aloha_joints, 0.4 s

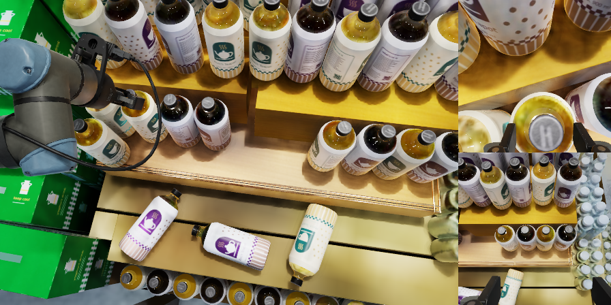R joints -74 -55 -110 -78 84 15, 380 -365 703, 48 1 -88, 0 -100 -2, 88. L joints -75 -110 -124 -18 80 28, 582 279 313, 36 -10 -93, -26 -97 0, 58. Camera 271 -47 953, 31 11 -95, 15 -99 -6
[-1.304, -1.915, -2.164, -0.313, 1.403, 0.494, 0.66, -1.287, -0.966, -1.920, -1.359, 1.468, 0.258, 1.00]

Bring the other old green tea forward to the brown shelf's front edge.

[-1.308, -1.938, -2.158, -0.297, 1.404, 0.490, 0.07, -1.287, -0.966, -1.920, -1.359, 1.468, 0.258, 1.00]
